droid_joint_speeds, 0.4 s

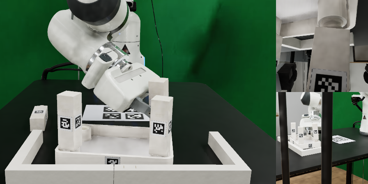R joints -15 27 5 -132 96 128 -114, 520 24 88, 42 73 -54, -87 50 0, 69. Camera 1151 -107 276, -96 14 -24, 13 99 3

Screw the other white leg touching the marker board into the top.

[0.08, -0.25, 0.00, -0.10, -0.15, 0.24, 0.26, 0.13]
